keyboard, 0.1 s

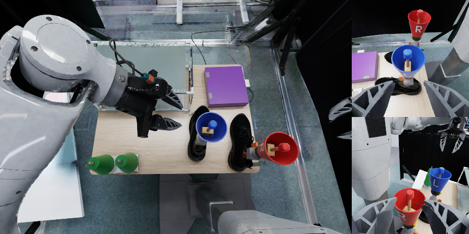R 380 368 101, -87 34 -37, -39 0 92, 41. L 4 375 131, 70 71 -8, -10 -2 -99, 41. Camera 792, 0 95 32, 100 0 0

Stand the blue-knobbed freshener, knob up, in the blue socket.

L> a2 r1
